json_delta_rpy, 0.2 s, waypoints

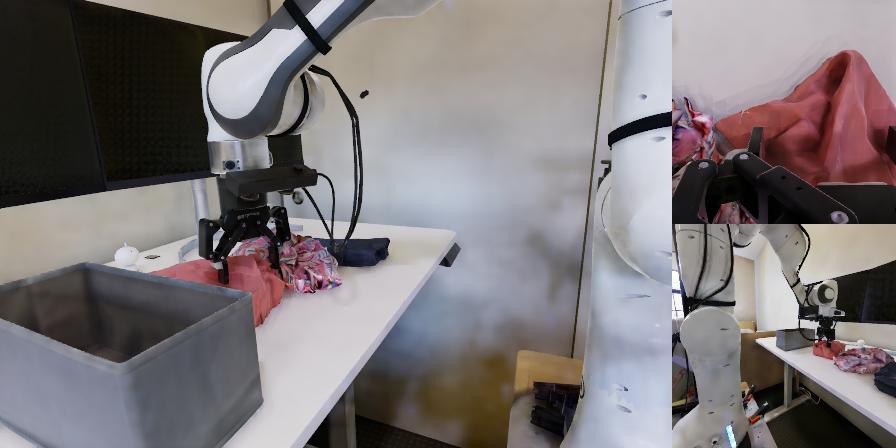R 527 34 67, -1 1 -100, 38 93 0, 88. Camera 129 510 287, 44 -87 -22, -90 -44 -3

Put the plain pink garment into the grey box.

{"arm": {"position": {"x": -2.1, "y": -2.5, "z": -14.4}, "rotation": {"roll": -0.3, "pitch": -0.7, "yaw": 0.5}}}
